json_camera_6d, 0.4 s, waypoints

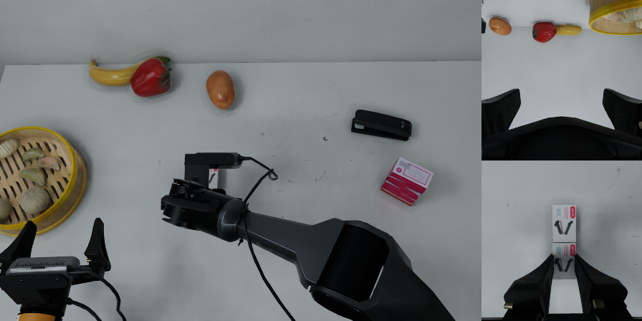R -66 84 846, 5 10 99, 100 -1 -5, 32. L -271 105 663, -1 -80 60, -100 5 5, 100. Camera 830, -3 -43 -90
{"right": {"position": [-0.066, 0.084, 0.846], "rotation": [-0.003, -0.995, 0.098, 0.999, -0.008, -0.047], "gripper": 0.032}, "left": {"position": [-0.271, 0.105, 0.663], "rotation": [0.069, 0.595, 0.801, -0.998, 0.049, 0.050], "gripper": 0.100}}

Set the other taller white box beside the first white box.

{"right": {"position": [-0.066, 0.084, 0.846], "rotation": [-0.003, -0.995, 0.098, 0.999, -0.008, -0.047], "gripper": 0.043}, "left": {"position": [-0.271, 0.105, 0.662], "rotation": [0.070, 0.594, 0.801, -0.997, 0.050, 0.050], "gripper": 0.100}}
